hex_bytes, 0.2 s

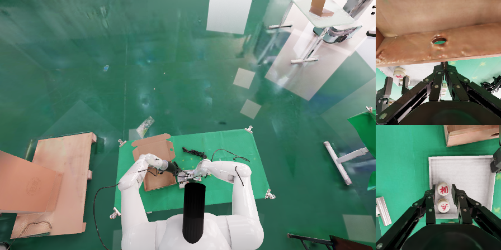R -28 1407 253, -27 96 -4, -9 2 100, 32. L -82 1417 350, 45 89 5, -9 0 100, 2. Camera 1442, -2 88 48, 100 2 0

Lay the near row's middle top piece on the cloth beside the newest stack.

7F6809840800800800B22800800800800800800FFF
